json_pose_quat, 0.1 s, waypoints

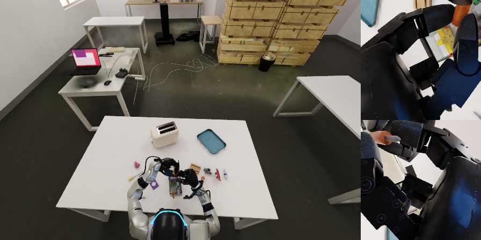R 268 -19 188, 27 89 -36, 34 26 90, 21, tips 5 71 130, 4 100 126, -40 44 61. L 287 0 178, -50 -39 -77, -69 72 8, 10, tips -1 -79 128, -1 -93 130, -41 -42 56. Camera -64 -54 1088, 67 3 -74, 4 -100 0
{"right": {"position": [0.268, -0.019, 0.188], "rotation": [0.010, 0.223, 0.794, 0.566], "gripper": 0.021, "thumb": [0.005, 0.071, 0.130], "index": [0.004, 0.100, 0.126], "middle": [-0.040, 0.044, 0.061]}, "left": {"position": [0.287, 0.000, 0.178], "rotation": [0.328, 0.364, -0.867, 0.090], "gripper": 0.010, "thumb": [-0.001, -0.079, 0.128], "index": [-0.001, -0.093, 0.130], "middle": [-0.041, -0.042, 0.056]}}

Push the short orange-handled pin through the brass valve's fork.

{"right": {"position": [0.269, -0.018, 0.187], "rotation": [0.011, 0.223, 0.794, 0.565], "gripper": 0.000, "thumb": [0.006, 0.077, 0.128], "index": [0.005, 0.095, 0.125]}, "left": {"position": [0.288, 0.001, 0.178], "rotation": [0.327, 0.368, -0.866, 0.089], "gripper": 0.000, "index": [-0.001, -0.093, 0.131]}}
